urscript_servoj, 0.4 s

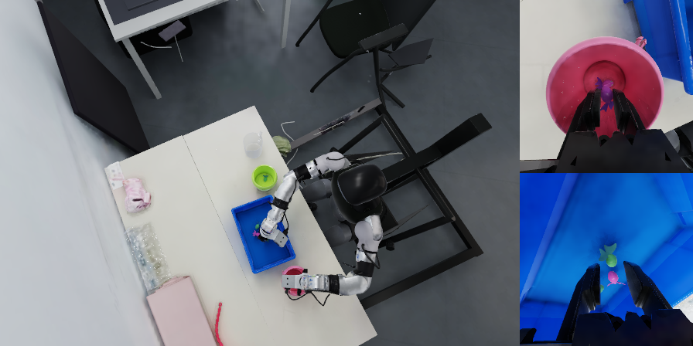R joints -88 -13 92 47 6 9 51, 343 4 47, 15 13 -98, 78 59 20, 37. L joints -54 65 -43 8 -72 71 -4, 288 220 66, 23 -12 -97, -41 -91 1, 16. Camera 412 123 1427, -11 -28 -95, -94 35 0
servoj([-1.5273, -0.2260, 1.5974, 0.8231, 0.0979, 0.1593, 0.8924]) # right
rq_move(143) # right
servoj([-0.9398, 1.1357, -0.7490, 0.1479, -1.2488, 1.2427, -0.0625]) # left
rq_move(205) # left

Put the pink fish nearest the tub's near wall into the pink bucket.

servoj([-1.4903, -0.1672, 1.6085, 0.9653, 0.0826, 0.0727, 0.8620]) # right
rq_move(191) # right
servoj([-0.9199, 1.0936, -0.7848, 0.1979, -1.1918, 1.1774, -0.0786]) # left
rq_move(164) # left
